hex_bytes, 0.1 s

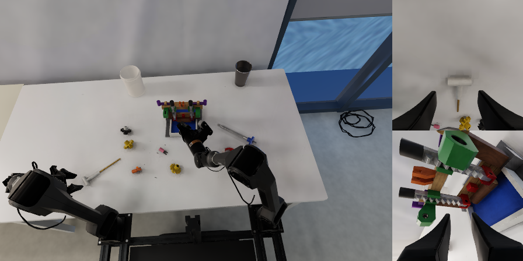R -76 873 512, -39 34 85, 47 87 -13, 27. L -530 923 274, 36 89 27, -63 2 78, 57. Camera 979, -2 87 49, 100 3 0

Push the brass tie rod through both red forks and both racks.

800800800800800800BAD8008008008008008006C4
